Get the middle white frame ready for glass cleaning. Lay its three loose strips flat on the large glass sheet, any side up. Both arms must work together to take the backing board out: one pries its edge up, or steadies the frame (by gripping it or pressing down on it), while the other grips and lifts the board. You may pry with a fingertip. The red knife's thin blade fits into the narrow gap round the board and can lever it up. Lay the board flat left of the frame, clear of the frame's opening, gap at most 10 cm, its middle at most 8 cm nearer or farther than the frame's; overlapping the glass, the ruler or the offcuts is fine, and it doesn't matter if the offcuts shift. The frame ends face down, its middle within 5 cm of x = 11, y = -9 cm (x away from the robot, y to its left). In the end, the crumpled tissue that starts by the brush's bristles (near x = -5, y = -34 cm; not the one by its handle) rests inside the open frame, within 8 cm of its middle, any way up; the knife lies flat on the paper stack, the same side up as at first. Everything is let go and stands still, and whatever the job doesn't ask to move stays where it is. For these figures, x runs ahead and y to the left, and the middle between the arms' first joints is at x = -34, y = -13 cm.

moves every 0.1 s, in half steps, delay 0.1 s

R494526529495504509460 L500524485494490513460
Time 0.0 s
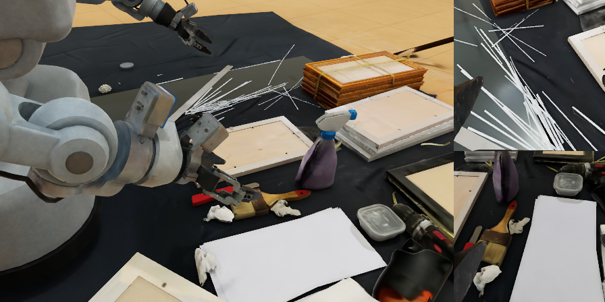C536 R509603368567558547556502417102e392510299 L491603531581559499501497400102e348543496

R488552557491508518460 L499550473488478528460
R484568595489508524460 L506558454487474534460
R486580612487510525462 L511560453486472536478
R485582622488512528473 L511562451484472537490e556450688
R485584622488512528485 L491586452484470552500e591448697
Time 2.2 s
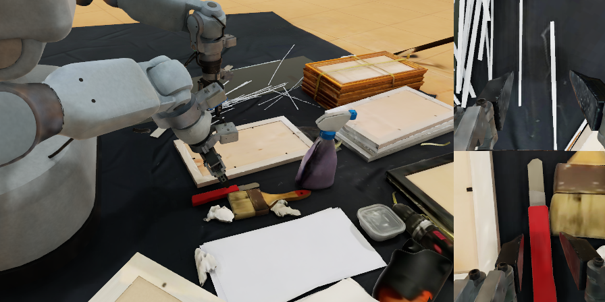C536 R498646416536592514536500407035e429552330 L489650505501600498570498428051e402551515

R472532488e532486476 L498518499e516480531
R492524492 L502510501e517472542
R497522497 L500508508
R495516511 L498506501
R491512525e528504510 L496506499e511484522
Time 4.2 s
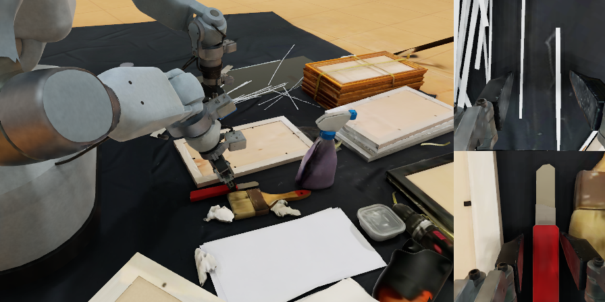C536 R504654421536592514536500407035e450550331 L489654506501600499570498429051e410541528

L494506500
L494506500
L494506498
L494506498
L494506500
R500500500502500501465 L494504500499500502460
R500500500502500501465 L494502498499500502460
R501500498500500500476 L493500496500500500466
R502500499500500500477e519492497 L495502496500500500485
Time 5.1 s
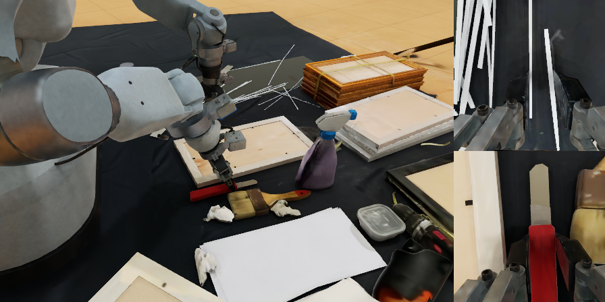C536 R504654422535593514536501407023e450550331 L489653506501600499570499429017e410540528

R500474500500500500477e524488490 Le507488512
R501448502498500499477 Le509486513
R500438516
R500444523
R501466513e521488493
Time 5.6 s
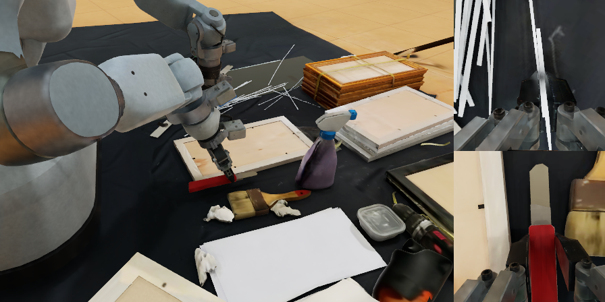C536 R503646422535593513536500407023e453548330 L488654506501600499570499429006e411539530

R503486505e525486492 L499486496
R504496499 L500474494
L502470492e502484517
L504476493e504484516
Re518490495 L502484492
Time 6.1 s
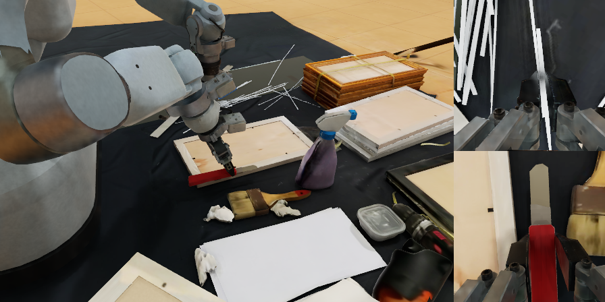C536 R503643423535593513536500407023e456547329 L488650505500600499571499429006e410537532

Re522488496 L499488487
L497488487
L497488487
L498490485
L497494489
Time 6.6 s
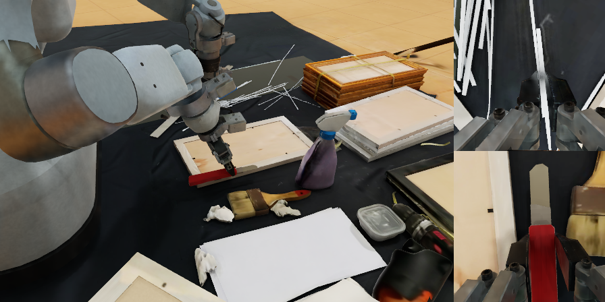C536 R503643423535593514536500407023e459545328 L488647503501600499570499429006e410536533

Re511492497 L498496493
Re511494497 L497498497
L499500498
hold
hold
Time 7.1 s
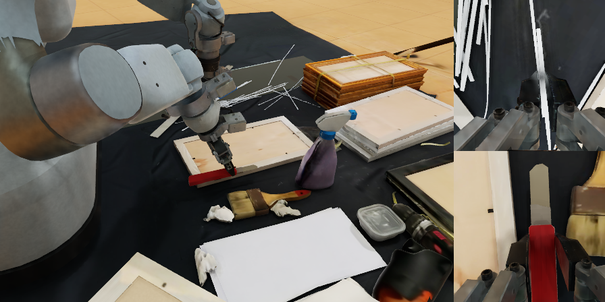C536 R503643423535593514536500407023e460545328 L487646502501600499570499429006e409536533

L467500485
L433500471
L394502454499504502500
L379502444
L368502453498506501500
L366500467496506499500e408472518
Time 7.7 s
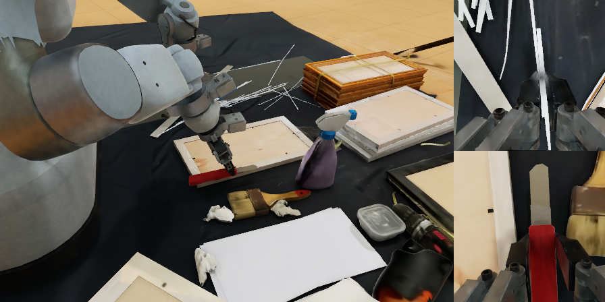C536 R503643423535593514536500407023e460545328 L467646495501600500570499429006e397533537

L380500521e411452529
L395500558
L429500601
L446502605501504502500
L462514591
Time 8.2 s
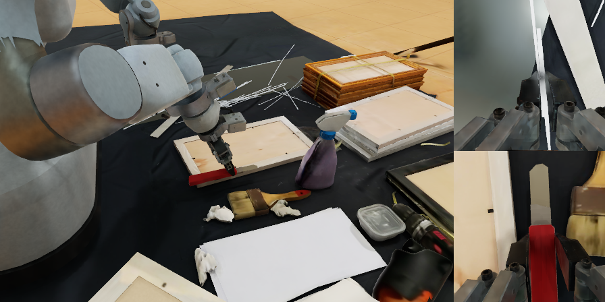C536 R503643423535593514536500407023e460545328 L442647506501600498568498427006e380519545

L471526575
L479528546
L485524531
L491514510e491508493
L493506502e491506495
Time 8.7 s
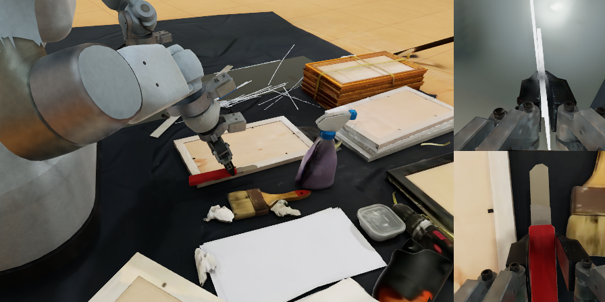C536 R503643423535593514536500407023e460545328 L437652520501600499568499426006e378514547

hold
hold
hold
L500500500500500500514
L500500500500500500514
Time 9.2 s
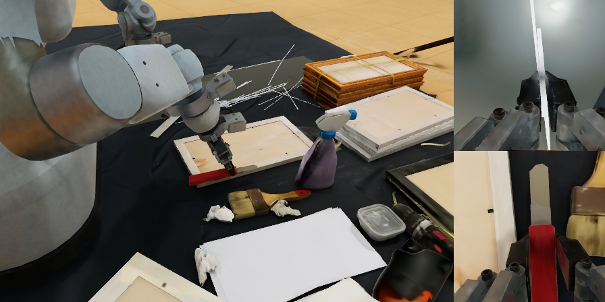C536 R503643423535593514536500407023e460545328 L437652520501600499568499426008e377515547

L500500500500500500511
hold
hold
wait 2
L512472493
L525444484
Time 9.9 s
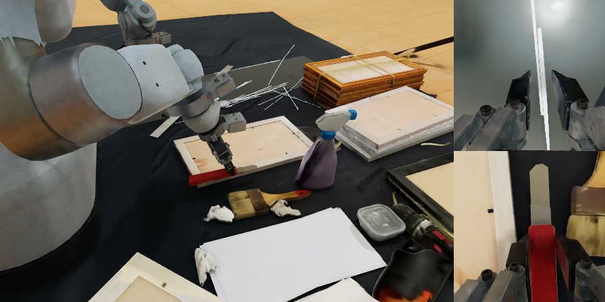C536 R503643423535593514536500407023e460545328 L437651520500600499568499427019e378515546

L569450459499510498500
L602472439499520498500
L620490427497522495500
L618498433499522496500
L613502438501520498500
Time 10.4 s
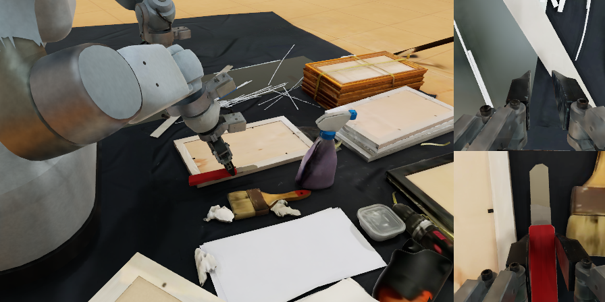C536 R503643423535593514536500407023e460545328 L455644507500600498558498418019e386524543

L613502438501520498500
L607506444501518498500
L599510449500516500500
L580512460502512501500e588514474
L564512470502508499500e579500484
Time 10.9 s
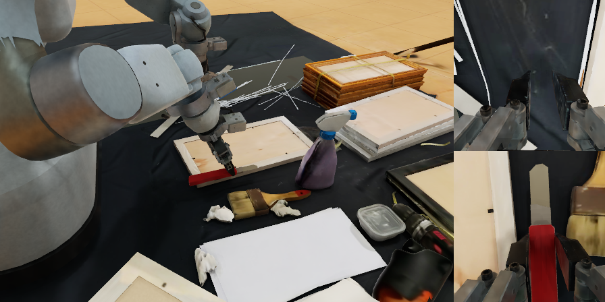C536 R503643423535593514536500407023e460545328 L481646491500600498544498410019e406537532

L544510483502506501500
L530508488
L516504496
L506500502e512488508
Le509486511
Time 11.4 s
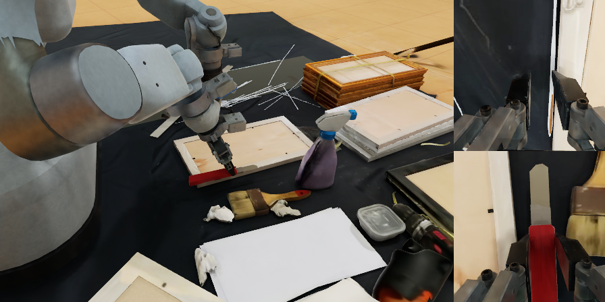C536 R503643423535593514536500407023e460545328 L489648487500600498541499409019e417538529

L503498503
hold
hold
hold
L507510498499500498494
L509520498499502498494
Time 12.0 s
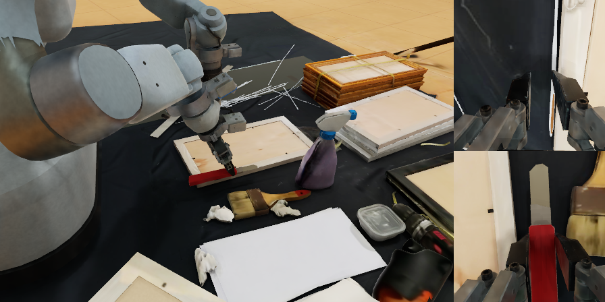C536 R503643423535593514536500407023e460545328 L489648487500600498540498409019e418537530

L506522502
L502516501e526486505
L505508495e529482508
L507500496
L507500491
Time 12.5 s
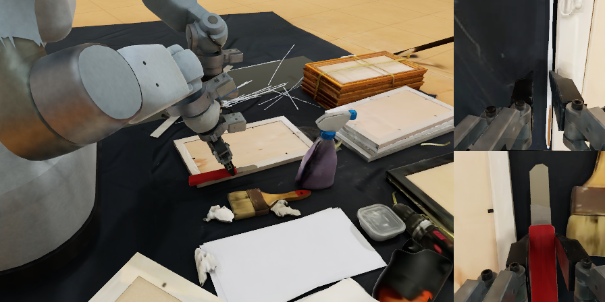C536 R503643423535593514536500407023e460545328 L490652487501600498540498408014e422536530

L506500487
L508500486e525490501
L506498487e526484503
L505498495
hold
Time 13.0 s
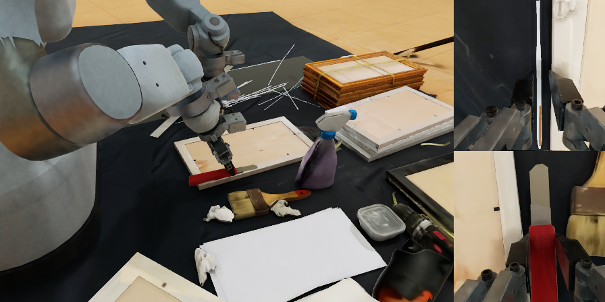C536 R503643423535593514536500407023e460545328 L491652484500600498540498408014e425534530

hold
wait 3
L499504502
L498508506
L496508507
L494508507
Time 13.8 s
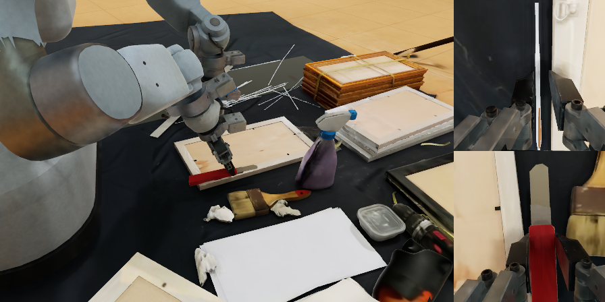C536 R503643423535593514536500407023e460545328 L492653484501600498540497408014e426534530

L495512505e513490504
L493510504e513490504
L496504507
L496504505
L496504505
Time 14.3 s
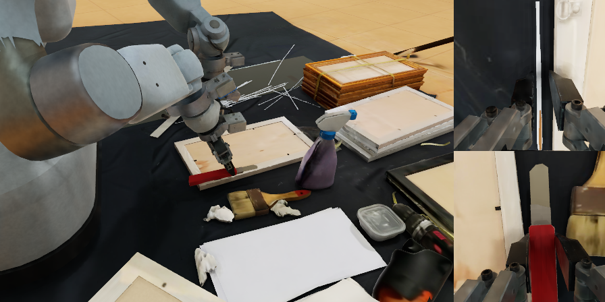C536 R503643423535593514536500407023e460545328 L491654484501600497540497408014e427533530

L496504505
L496504505
L496504505
L496504505
L496506505502498501491
L496506505502498501491
L495506505501500502495
L493504502
L488482505
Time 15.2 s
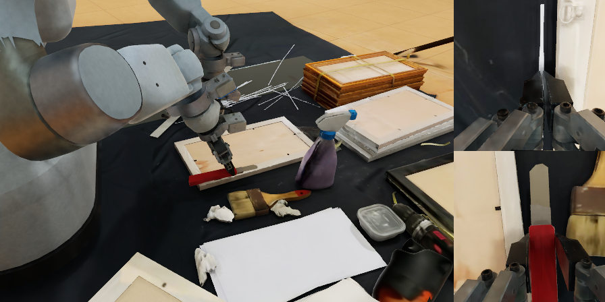C536 R503643423535593514536500407023e460545328 L492654485501600498540498408003e427532530

L483462508
L479458507
L478464504e486472529
L481482501e495480519
L493494502
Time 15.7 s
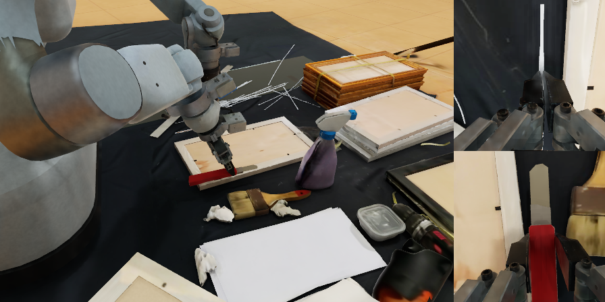C536 R503643423535593514536500407023e460545328 L487647487500600498541498409003e424529535

hold
hold
hold
R488490520506514514490 L460500501500496500500
R477480537513528528490 L420500505500492500500
R477468554517534536490 L375504511499490502500
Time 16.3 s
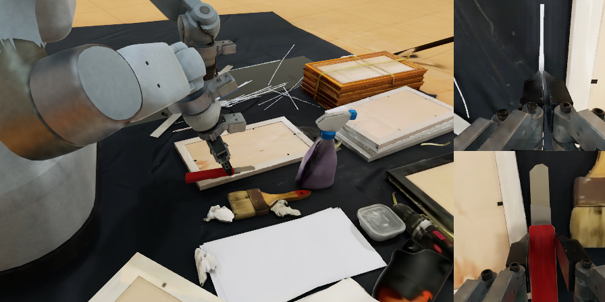C536 R501642425529595514529505404023e460546330 L483646487501600498543498410003e421526538

R477468552518538538490 L356502510499488502500
R479468552517540538490 L357502535499490502500
R478472550516540540490 L368502557498492501500e396454540
R477474552516540540490e500514531 L391502592499492502500e403442535
R478478548516540540490e499510525 L407502605499492502500
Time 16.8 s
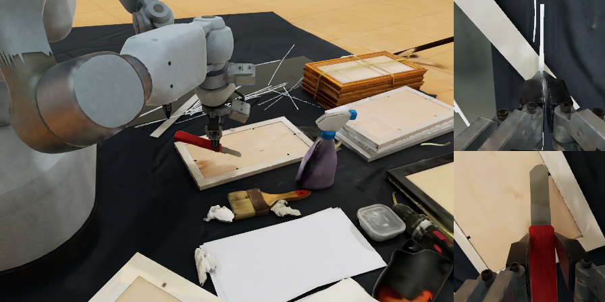C536 R493633440500597524490524403023e458551338 L452647498501600498551498414003e399517548

R478482550516540540490 L424502616
R478486548514540539490 L426504619502496501500
R472490548514542539490 L437516601
R472494548514542539490 L444528582
R472498550514542541490e481512517 L463530550
